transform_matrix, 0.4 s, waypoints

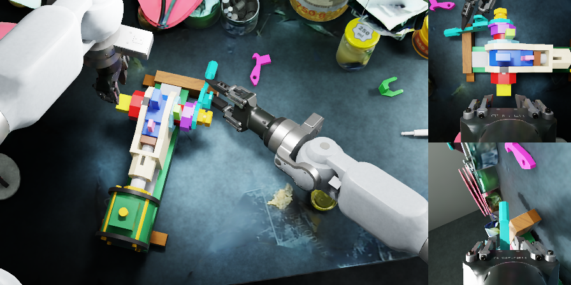R 589 -76 76, 78 57 -24, -41 19 -89, 33. L 579 104 177, -3 -1 -100, -89 45 2, 43. Camera 91 33 1278, 30 -7 -95, -23 -97 0
right matrix: 0.465 -0.410 0.785 0.589 -0.796 0.195 0.573 -0.076 -0.388 -0.891 -0.236 0.076; gripper: 0.033
left matrix: -0.451 -0.892 -0.026 0.579 -0.892 0.452 -0.014 0.104 0.024 0.017 -1.000 0.177; gripper: 0.043

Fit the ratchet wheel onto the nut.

right matrix: 0.482 -0.415 0.772 0.546 -0.810 0.124 0.573 -0.107 -0.334 -0.901 -0.276 0.088; gripper: 0.073
left matrix: -0.451 -0.892 -0.027 0.579 -0.892 0.451 -0.013 0.104 0.023 0.018 -1.000 0.177
